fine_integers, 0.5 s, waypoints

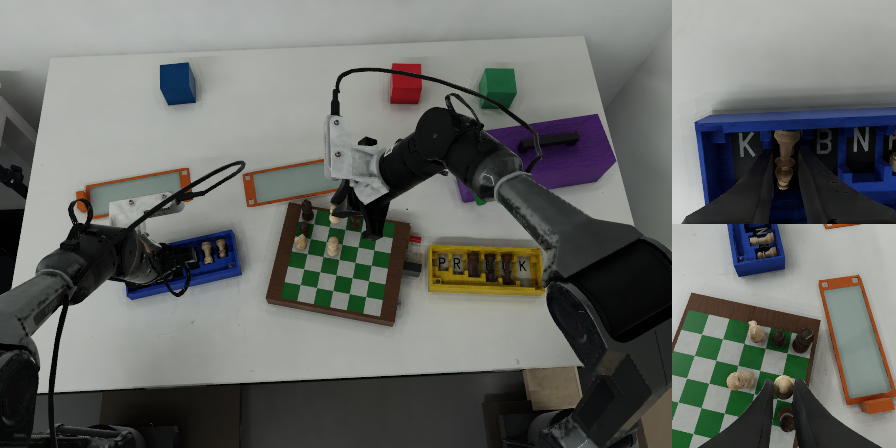R 320 -16 112, 1 55 -83, 100 -2 0, 11. L 266 270 19, 20 3 -98, 15 -99 0, 16. Camera 0 -1 853, 37 -1 -93, -3 -100 0
32014,-1576,11180,-19128,-18655,-5722,1148,26587,27049,1878,-31054,-2356,-3133,1624

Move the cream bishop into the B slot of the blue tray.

33181,-340,10028,-19085,-18600,-6412,0,26587,27049,1878,-31048,-2375,-3151,1575
